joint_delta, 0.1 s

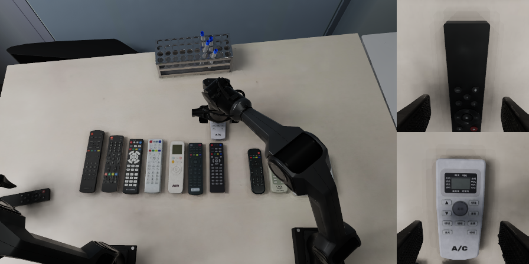R joints 41 127 -100 -6 62 37, 403 -53 60, 17 -2 -99, -9 -100 1, 71. L joints 63 116 -84 -6 67 -38, 204 591 57, 4 -18 -98, 99 10 3, 58. Camera 5 12 886, 40 0 -92, -7 -100 -4

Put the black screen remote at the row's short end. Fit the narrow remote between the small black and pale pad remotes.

R500494507500489500501 L501497503500496498499
